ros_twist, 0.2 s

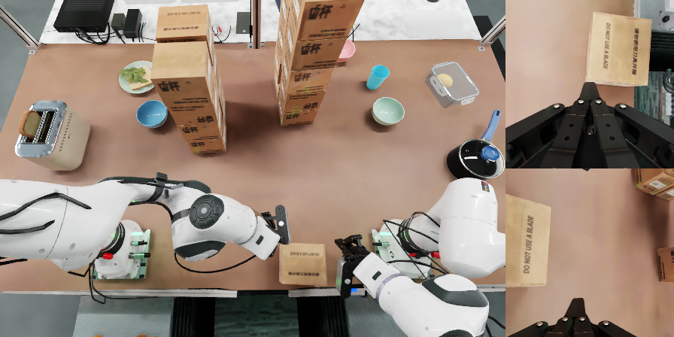R -32 -233 241, 54 22 -81, 83 1 56, 0. L -18 -48 237, -6 -45 -89, -100 -5 9, 0. Camera -96 15 1025, 36 1 -93, 0 -100 -1

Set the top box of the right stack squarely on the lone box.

right_twist: {linear: {x: 0.203, y: 0.018, z: 0.193}, angular: {x: 0.02, y: 0.06, z: 0.05}}
right_gripper: {position: 0.000}
left_twist: {linear: {x: 0.202, y: 0.016, z: 0.185}, angular: {x: -0.11, y: -0.50, z: 0.06}}
left_gripper: {position: 0.000}
